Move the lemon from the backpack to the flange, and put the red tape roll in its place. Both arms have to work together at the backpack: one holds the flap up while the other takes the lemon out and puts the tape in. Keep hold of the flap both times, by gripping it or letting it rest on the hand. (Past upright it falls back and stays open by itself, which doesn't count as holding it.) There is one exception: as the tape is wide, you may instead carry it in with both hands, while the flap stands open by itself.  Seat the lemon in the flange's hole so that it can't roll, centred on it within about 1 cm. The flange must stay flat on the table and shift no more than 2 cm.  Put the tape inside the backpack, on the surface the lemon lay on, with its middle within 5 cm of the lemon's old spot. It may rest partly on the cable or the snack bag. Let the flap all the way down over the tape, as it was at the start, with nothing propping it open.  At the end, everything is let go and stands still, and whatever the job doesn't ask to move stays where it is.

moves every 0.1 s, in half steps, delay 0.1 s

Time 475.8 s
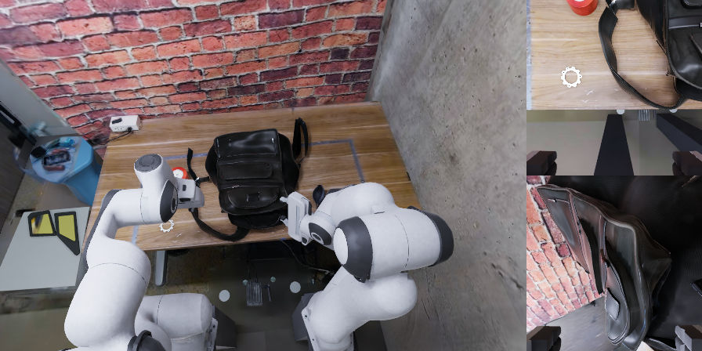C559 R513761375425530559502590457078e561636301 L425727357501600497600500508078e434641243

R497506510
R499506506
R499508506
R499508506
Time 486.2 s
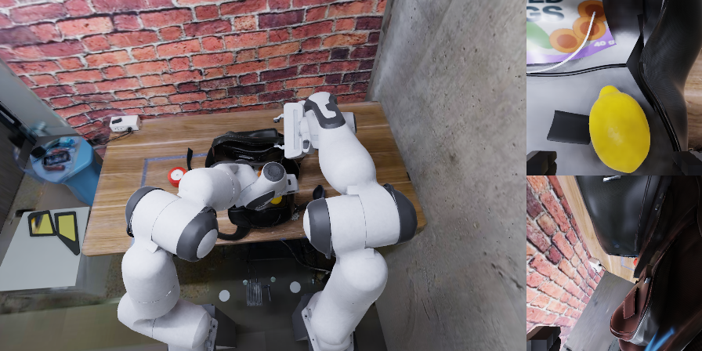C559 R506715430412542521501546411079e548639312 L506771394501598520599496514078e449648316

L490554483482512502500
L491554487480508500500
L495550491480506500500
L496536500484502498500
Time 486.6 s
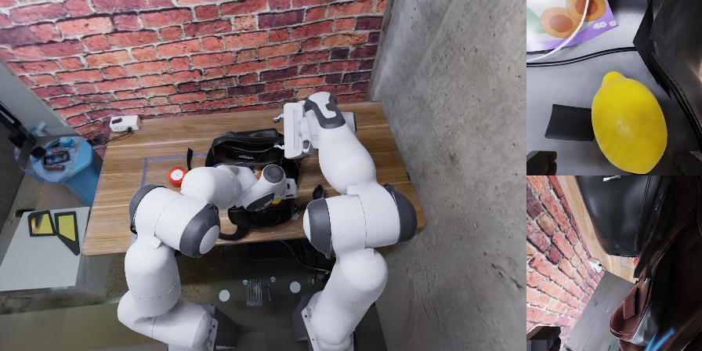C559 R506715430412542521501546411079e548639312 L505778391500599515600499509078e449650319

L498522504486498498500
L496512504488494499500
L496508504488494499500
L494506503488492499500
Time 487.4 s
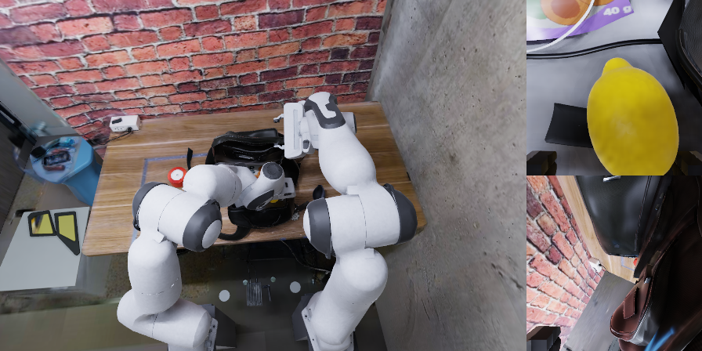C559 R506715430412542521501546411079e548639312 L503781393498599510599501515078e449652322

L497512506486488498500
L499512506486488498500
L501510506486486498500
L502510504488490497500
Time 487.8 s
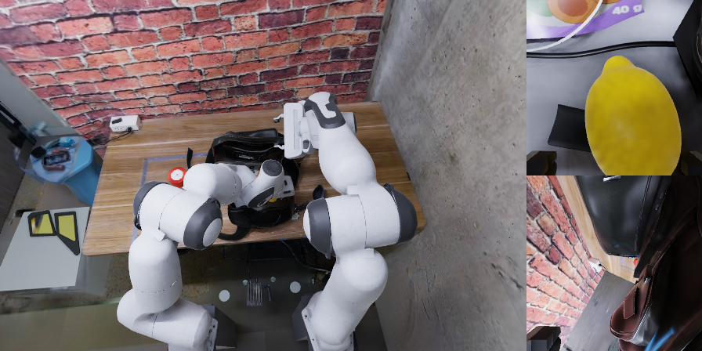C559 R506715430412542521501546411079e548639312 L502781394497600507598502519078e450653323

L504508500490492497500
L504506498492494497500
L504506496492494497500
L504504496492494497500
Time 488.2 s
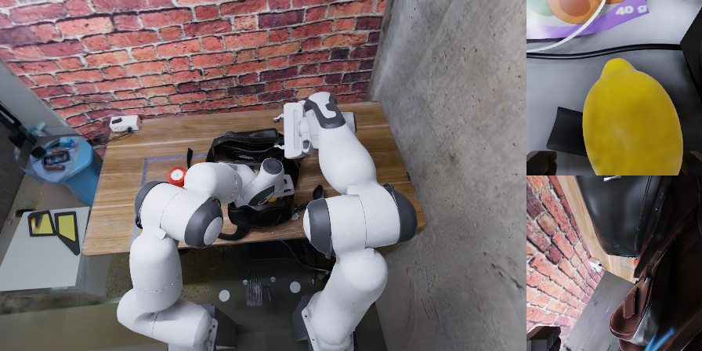C559 R506715430412542521501547412079e548639312 L501782395496600506598503521078e450654323

L504504496492496497500
L504504496492496497500
L504504496492496497500
L505504494493496495500
L505504494493496495500
L505504494493496495500
L505504494493496495500
L505504494493496495500
L502504496492498497500
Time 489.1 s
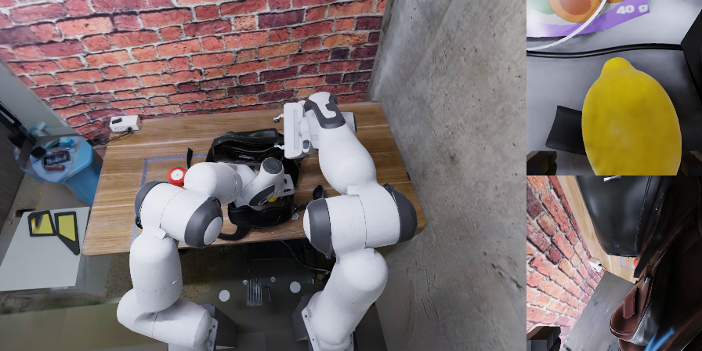C559 R506715430412542521501547412079e548639312 L502782394497600504597502523078e449654324

hold
hold
hold
hold
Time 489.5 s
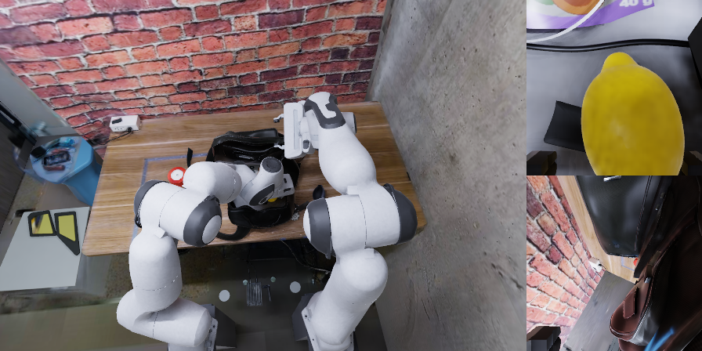C559 R506715430412542521501547412079e548639312 L502783394498600502597502524078e449654324

hold
hold
hold
hold
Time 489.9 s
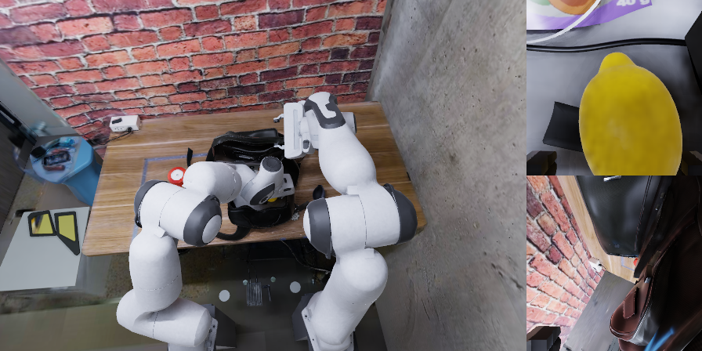C559 R506715430412542521501547412079e548639312 L502782394498600502597502523078e449654324

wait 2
L492500497
L484500496
L479500493
L473500491
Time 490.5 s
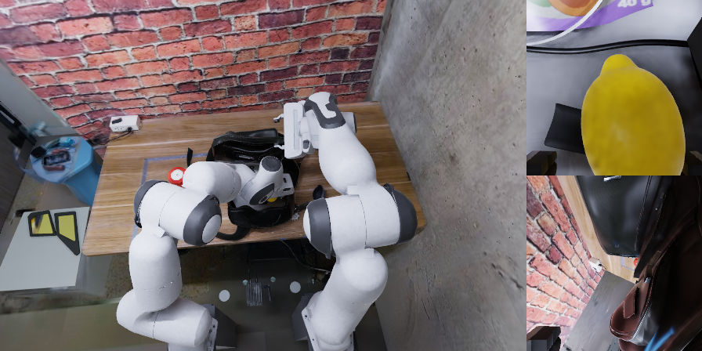C559 R506715430412542521501547412079e548639312 L501783395498600502597502523078e448654325

L481500492504498500500
L490500497506494499500
L495500506508492499500
L492500515508490497500
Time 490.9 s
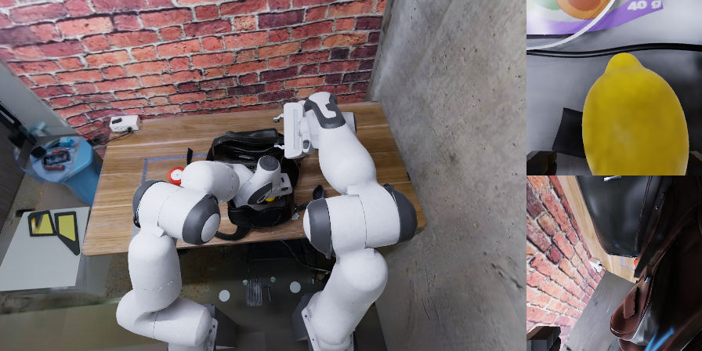C559 R506715430412542521501547412079e548639312 L500783395498600502597502523078e448654325

L490502519508486497500
L489504523508486497500
L492504517508488497500
L497504512506490499500
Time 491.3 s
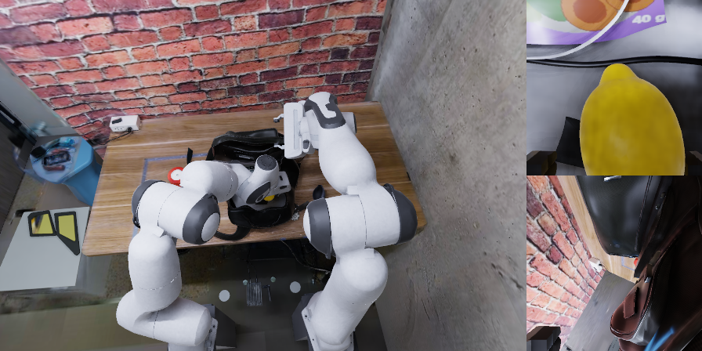C559 R506715430412542521501547412079e548639312 L498783398499600504597500526078e448655325

L499504506504492498500
L502502504504492498500
L502502504504492498500
L502500504504492498500
L502502504504492498500
L502502504504494498500
L502502504504494500500
L502502504504494500500
L502502504504494500500
L502502504506494499500
L501502506508494497500
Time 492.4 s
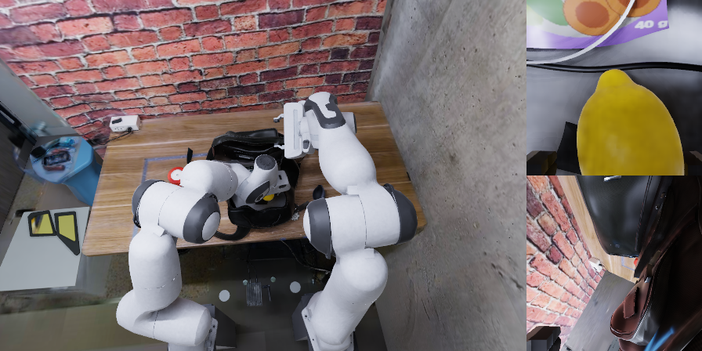C559 R506715430412542521501547412079e548639312 L498783398500600504596499527078e448655326

L501502506510496497500
L500502504512498497500
L498502504512500497500
L498504500514500498500
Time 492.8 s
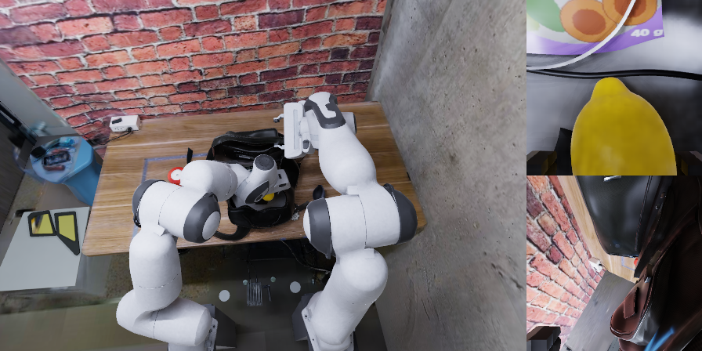C559 R506715430412542521501547412079e548639312 L499783400502600507596496528078e448655326

L496504500514502500500
L494504497516502500500
L496502498516502498500
L496502498516502498500
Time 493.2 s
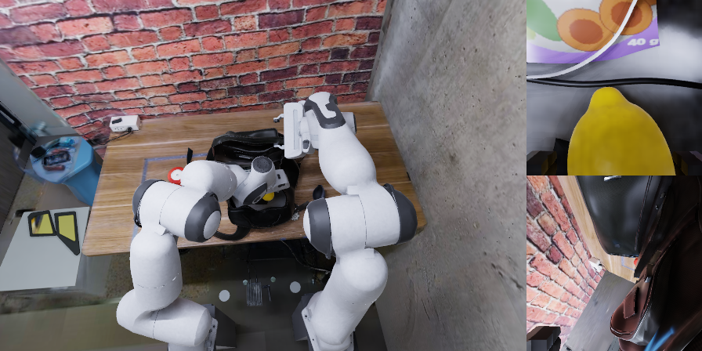C559 R506715430412542521501547412079e548639312 L498784402504599512596493527078e448656326

L496502498514502498500
L496502496514502498500
L497500494510502499500
L497500492508500501500
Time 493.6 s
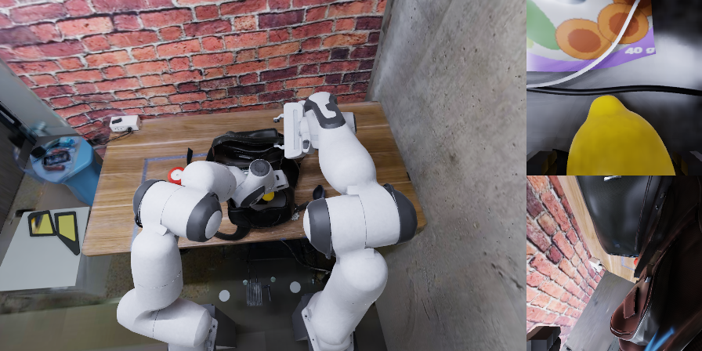C559 R506715430412542521501547412079e548639312 L498784403507598518596489525078e448656326

L499498490506500501495
L499498490506500501495
L499498490506500501494
L499498488506500503494
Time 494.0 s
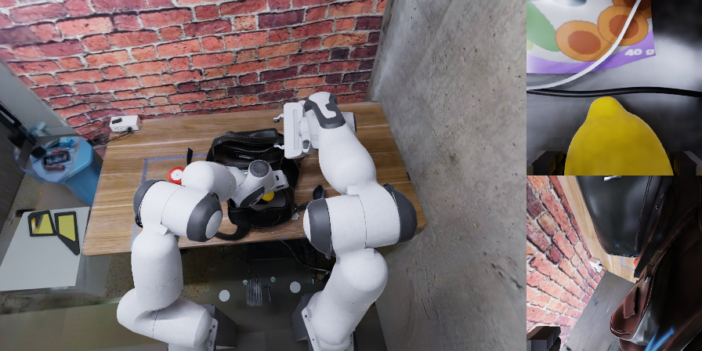C559 R506715430412542521501547412079e548639312 L498784403507598518596489525070e448656326

L499498488506500503494
L499498488504500502494
L499498488504500500494
L497498490504500500494
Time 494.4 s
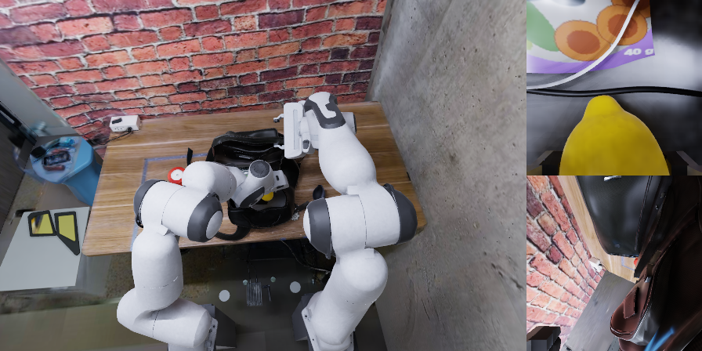C559 R506715430412542521501547412079e548639312 L498784403506598518596489525059e448656326

L497498490504500500494
L497498490504500500495
L497498490504500500495
L497498490504500500507
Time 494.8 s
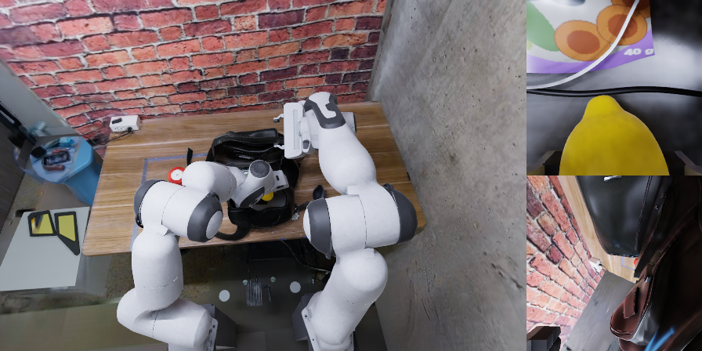C559 R506715430412542521501547412079e548639312 L498784403507598518596489524057e448656326

L497498490
L497496490
L499496492
L499494494
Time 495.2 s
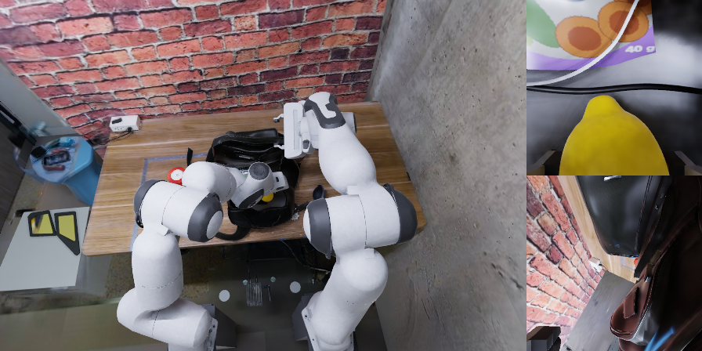C559 R506715430412542521501547412079e548639312 L498785402507598520596488524057e449656326

L498492496
L498492496
L498492496
L498492496
L498494498
L498494498
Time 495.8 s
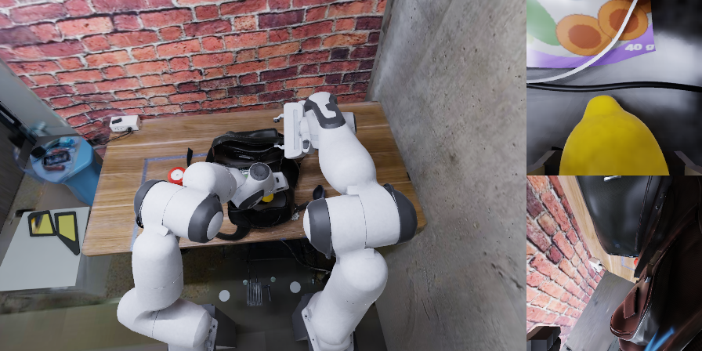C559 R506715430412542521501547412079e548639312 L498784402507598520596489524057e449656326

L498496500
hold
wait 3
L498478498
L497458494
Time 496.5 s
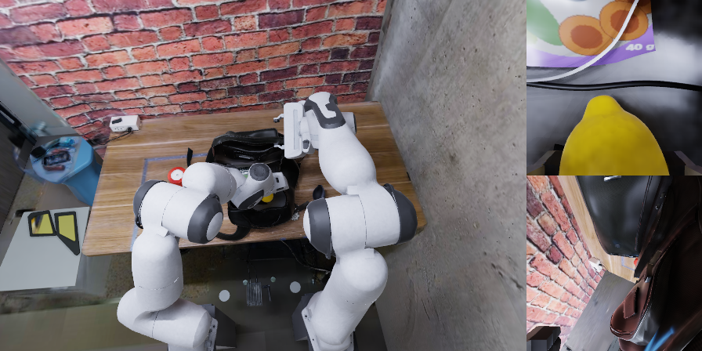C559 R506715430412542521501547412079e548639312 L498784402507598520596489524057e449654324

L489416487500500504500
L482380480
L444368475495498506500
L406370473495500506500
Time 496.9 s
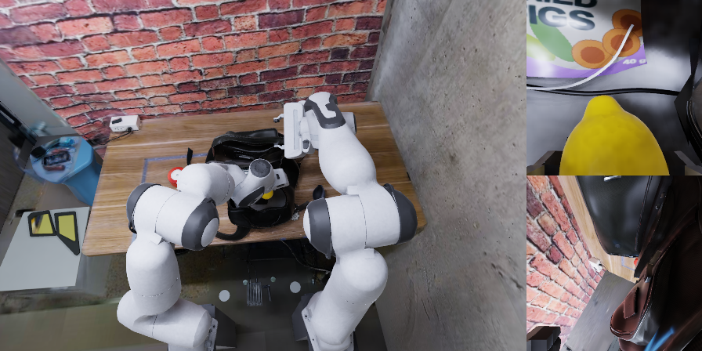C559 R506715430412542521501547412079e548639312 L497771401504598521596491526057e446649317

L360410474495502506500
L332452475496502504500
L320486475494502503500
L319502477494504501500
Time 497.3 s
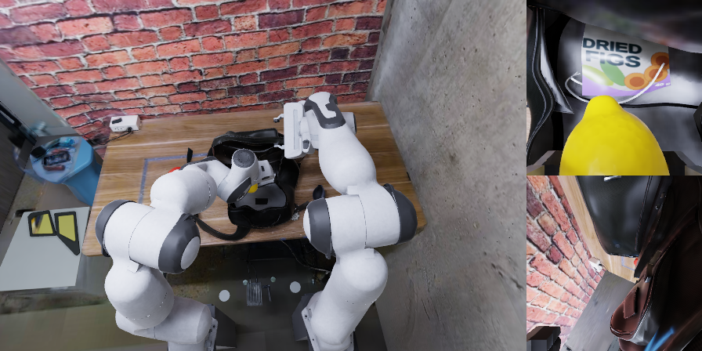C559 R506715430412542521501547412079e548639312 L475759399499598520596495527058e439641304

L328510476496504500500
L334512473498504500500
L340522459
L345530448
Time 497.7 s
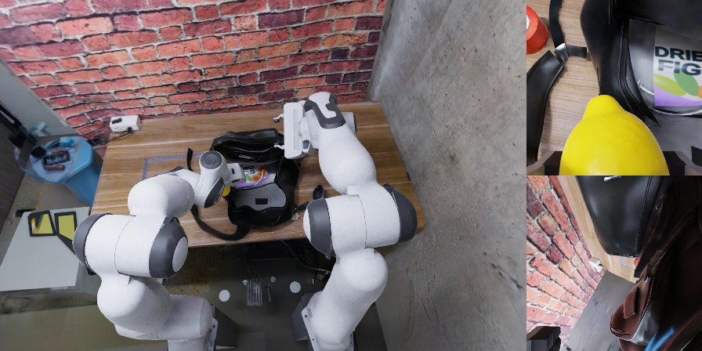C559 R506715430412542521501547412079e548639312 L448761395497598518596498528058e433639299

L355542429500504498500
L363552418
L374560407500504500500
L384564404
